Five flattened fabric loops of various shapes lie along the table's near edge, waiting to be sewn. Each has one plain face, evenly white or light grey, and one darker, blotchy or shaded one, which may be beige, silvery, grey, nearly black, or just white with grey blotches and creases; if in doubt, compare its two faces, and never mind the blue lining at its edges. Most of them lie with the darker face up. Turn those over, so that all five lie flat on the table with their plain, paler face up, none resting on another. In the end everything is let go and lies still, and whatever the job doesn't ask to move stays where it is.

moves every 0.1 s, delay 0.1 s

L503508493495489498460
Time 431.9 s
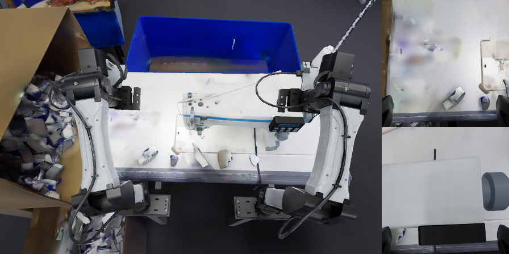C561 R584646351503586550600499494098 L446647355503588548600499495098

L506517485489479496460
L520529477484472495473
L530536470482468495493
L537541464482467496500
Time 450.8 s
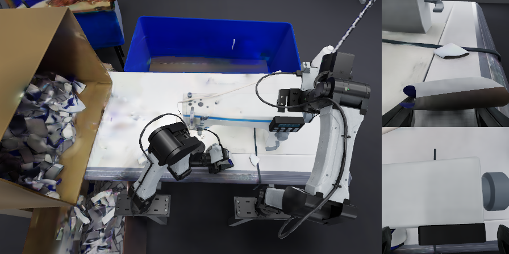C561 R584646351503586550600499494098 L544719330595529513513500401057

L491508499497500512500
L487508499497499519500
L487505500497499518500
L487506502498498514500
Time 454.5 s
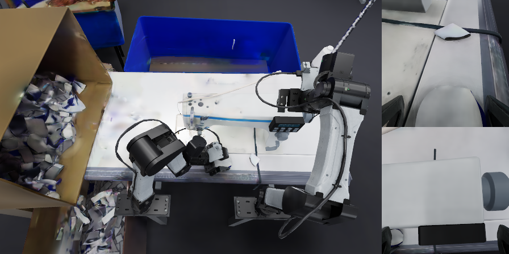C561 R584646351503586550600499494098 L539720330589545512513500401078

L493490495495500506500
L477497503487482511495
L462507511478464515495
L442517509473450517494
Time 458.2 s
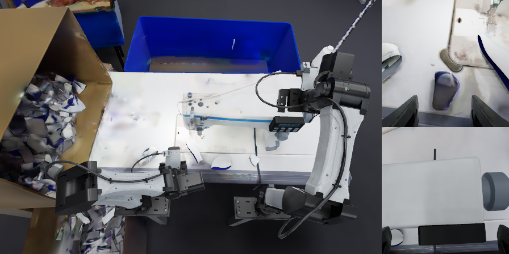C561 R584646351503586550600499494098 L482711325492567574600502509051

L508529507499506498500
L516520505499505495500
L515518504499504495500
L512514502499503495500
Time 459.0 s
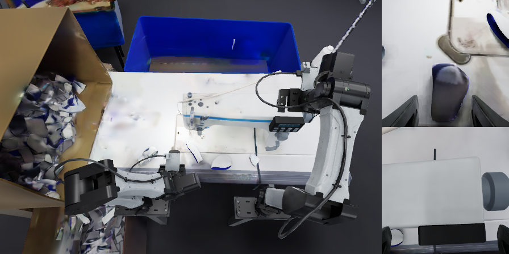C561 R584646351503586550600499494098 L482722327496566575600503503051

L503506500
L502506500498500499495
L503505500498500498495
L502505500498500499494
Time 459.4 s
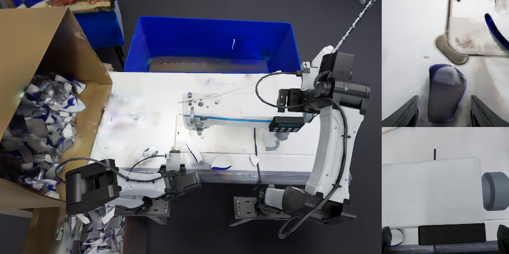C561 R584646351503586550600499494098 L482722327496566575600502504047

L500504499498501500494
L499504498498501501494
L498504498498501501494
L498504498498501501494
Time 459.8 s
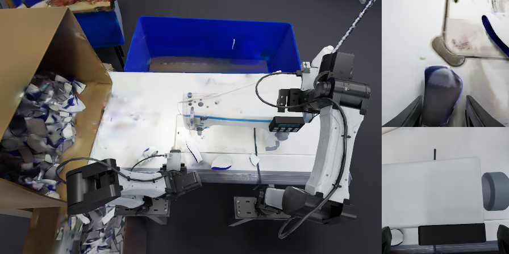C561 R584646351503586550600499494098 L483722328497566575600501503039

L498504497498501501494
L498504497498500501494
L498504497498500501494
L498504497498500501494
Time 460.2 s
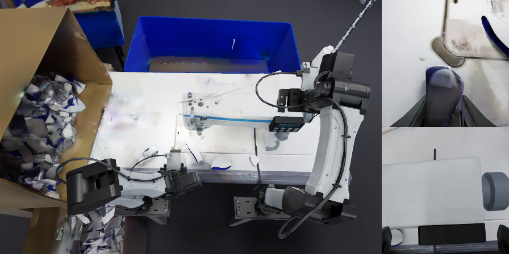C561 R584646351503586550600499494098 L483722328497566575600501503031

L498504497498500500494
L498503497498500500494
L498503497498500500495
L493500497497500503495
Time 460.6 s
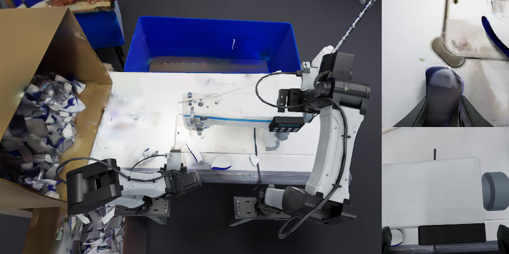C561 R584646351503586550600499494098 L483722328497566575600501503028

L488496497496500506507
L492487498497500504500
L497479499499501502500
L502477502500514518500
L505476506502528533500
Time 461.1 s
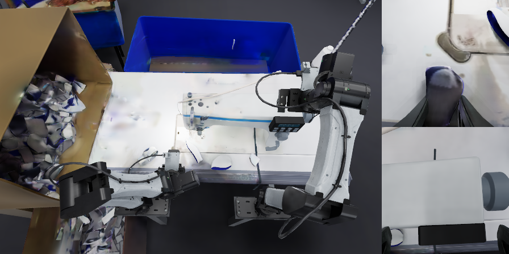C561 R584646351503586550600499494098 L482721326497570572600503501028

L506478508503537545500
L504480509503542550500
L505479510503543552500
L506478511503544553500
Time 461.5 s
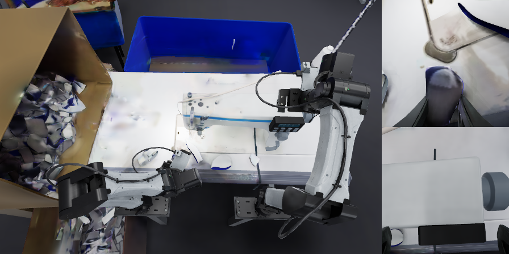C561 R584646351503586550600499494098 L483719327495571571587538468028

L508476512503544553500
L508475514504544553500
L507473516505544552500
L507472517506544553500
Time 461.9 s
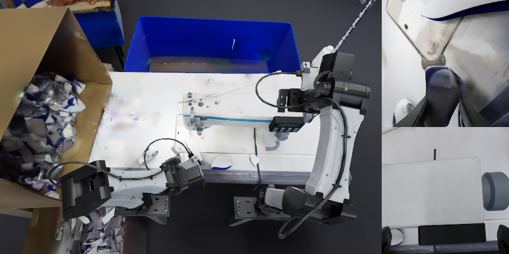C561 R584646351503586550600499494098 L484716328493571570537567436028

L509472519507543552500
L512471520508543551500
L512474520509542551500
L513476519509542551500
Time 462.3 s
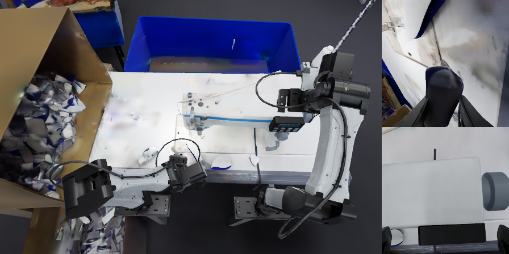C561 R584646351503586550600499494098 L485714331491569572472567432028

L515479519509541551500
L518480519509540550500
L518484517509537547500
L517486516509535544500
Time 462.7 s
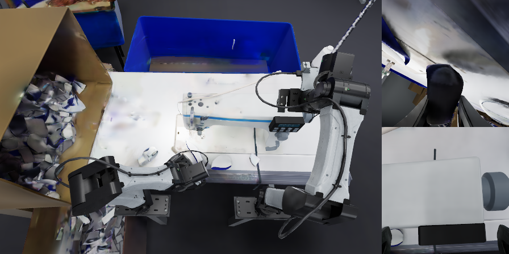C561 R584646351503586550600499494098 L486715333488566575418536455027

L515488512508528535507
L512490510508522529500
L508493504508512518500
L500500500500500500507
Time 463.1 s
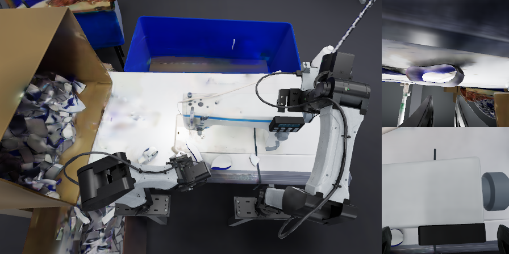C561 R584646351503586550600499494098 L488716334487563577402504481023

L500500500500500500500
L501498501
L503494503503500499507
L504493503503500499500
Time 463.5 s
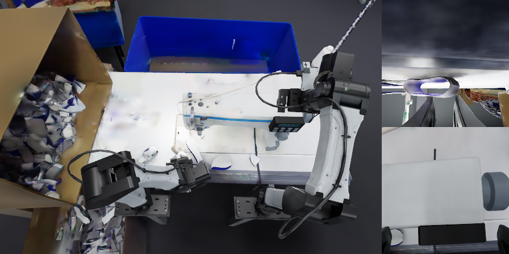C561 R584646351503586550600499494098 L487718333487564575401500483020

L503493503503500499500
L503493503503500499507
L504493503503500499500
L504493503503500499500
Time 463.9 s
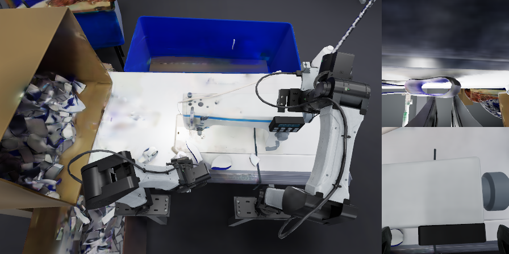C561 R584646351503586550600499494098 L487718333487564575401500483016

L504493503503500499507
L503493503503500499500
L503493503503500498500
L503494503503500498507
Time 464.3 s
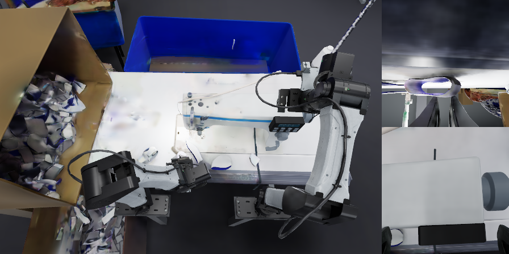C561 R584646351503586550600499494098 L487718333487564576401500483013

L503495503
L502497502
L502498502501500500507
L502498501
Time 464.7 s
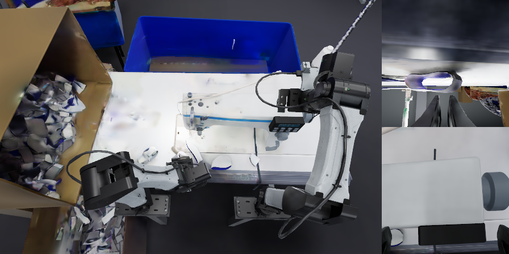C561 R584646351503586550600499494098 L487717334487563577401500483010

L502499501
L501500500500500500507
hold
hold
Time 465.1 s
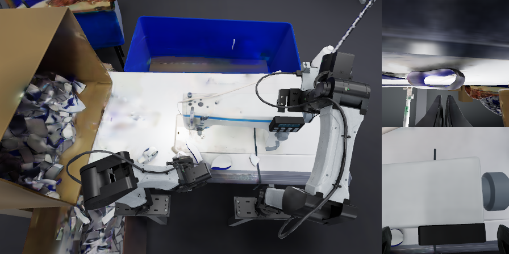C561 R584646351503586550600499494098 L488717334487562577401501483006

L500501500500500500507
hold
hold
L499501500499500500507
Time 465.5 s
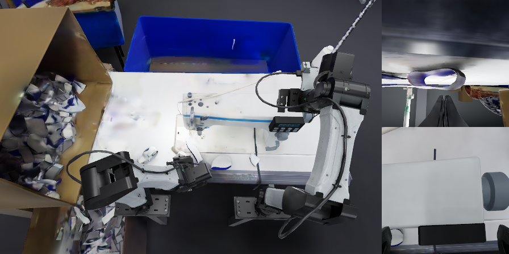C561 R584646351503586550600499494098 L488717334487562577401501483003

hold
hold
L500501499500500500507
hold
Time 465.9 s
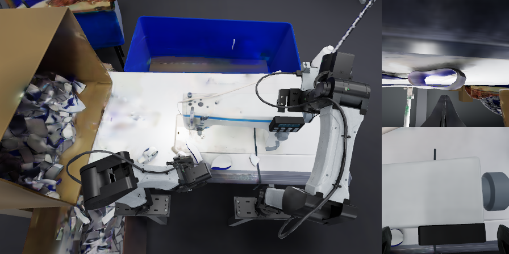C561 R584646351503586550600499494098 L488717334487562577401501483000

L496498498499500502500
L492495497498499504500
L494485498499499503500
L496476498
L495485496489491489540
L492498494478482478540
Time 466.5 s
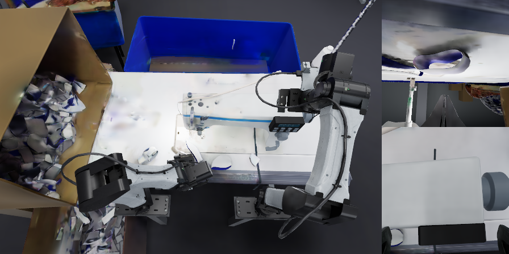C561 R584646351503586550600499494098 L489712335489562577402503483009

L484507495470473468540
L483509495467469463536
L485506493467468458527
L489504491468469455510
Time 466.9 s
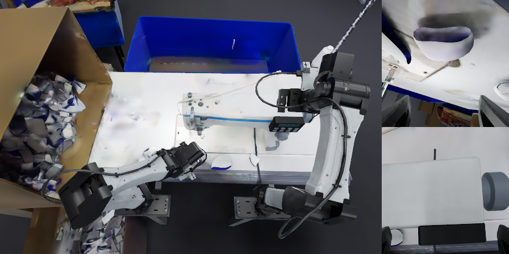C561 R584646351503586550600499494098 L483710338491579561416527453070

L493500488470471452500
L497497487472473450500
L499492486474474446500
L500489486477474444500
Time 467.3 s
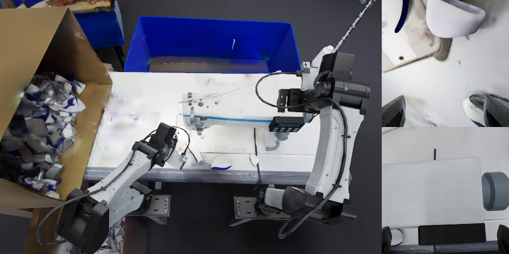C561 R584646351503586550600499494098 L474710339509590543456543421075

L500488487481476442500
L501488486485479442500
L499492486488479441500
L499494486490479440500
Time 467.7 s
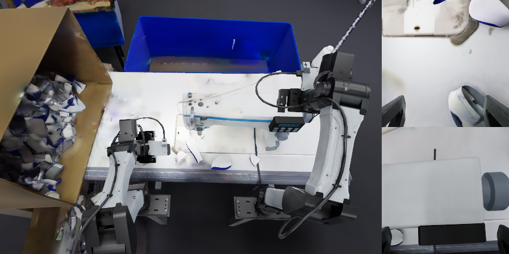C561 R584646351503586550600499494098 L464707341536582544510544411075

L495497487492476441500
L491497491494474443500
L494495493497477451500
L498492496500480460500
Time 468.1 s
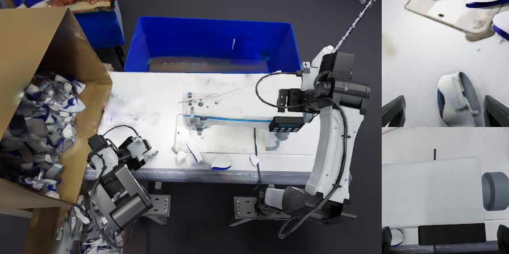C561 R584646351503586550600499494098 L453711338555564553556519419075

L507488497502489471500
L513487497503494479500
L516487497503498484500
L515488497502498486500
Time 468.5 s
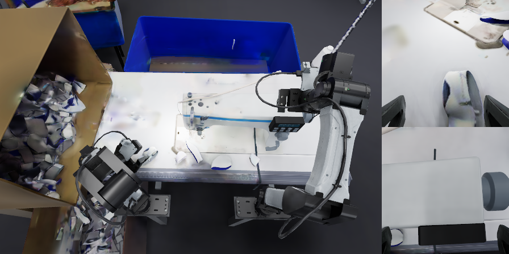C561 R584646351503586550600499494098 L450711338559554560568508427075

L515489496501498486500
L515490496501498486500
L513491496500498488500
L509492498500499490500
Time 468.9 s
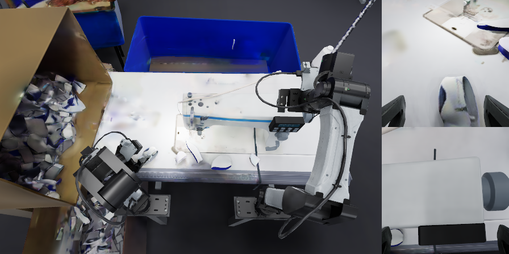C561 R584646351503586550600499494098 L452710337561550561568505427075

L505494499500499494500
L503496500501499496500
L500498501
L500499501
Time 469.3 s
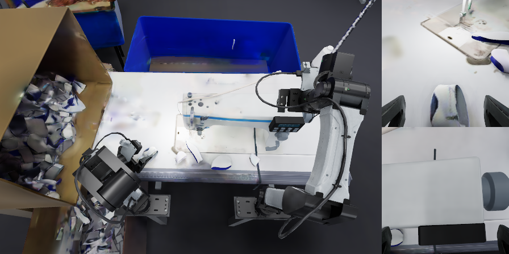C561 R584646351503586550600499494098 L454708337564545562569501428075

hold
hold
hold
L502508499499500502500
L505514498497499503500
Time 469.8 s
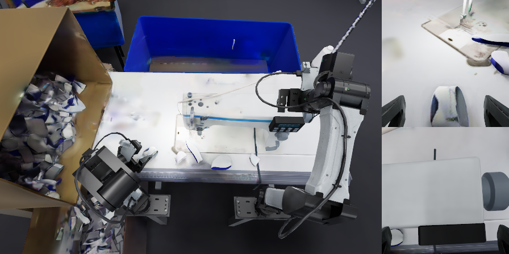C561 R584646351503586550600499494098 L455708337564544563570500428075

L504524499498499504500
L499529503499499506500
L494531506500499507500
L491531507500500507500
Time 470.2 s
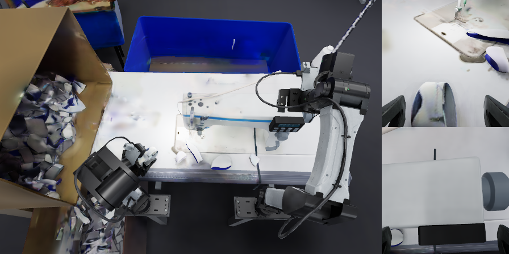C561 R584646351503586550600499494098 L458714335565544562571496429075

L490527507501500507500
L491523507501500508500
L492518506502500508500
L492514505501500507500
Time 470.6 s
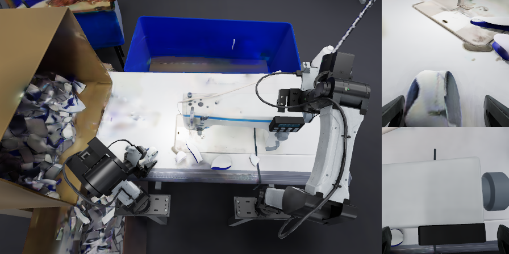C561 R584646351503586550600499494098 L458720335564545562571496430075

L493511505500501506500
L494509504500501505500
L494507503500501505500
L494507503500501505500
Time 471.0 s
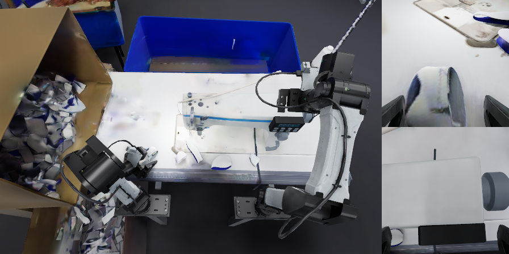C561 R584646351503586550600499494098 L457722335564545563571497430075

L494506504500501506495
L494506503500501505495
L495506503500501505494
L496505501499500504494
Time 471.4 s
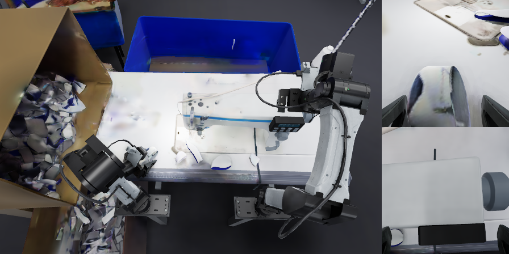C561 R584646351503586550600499494098 L457722336563545563571499429070

L496505501498500503494
L497505500498500503494
L498505499498500503494
L498504499498500502494
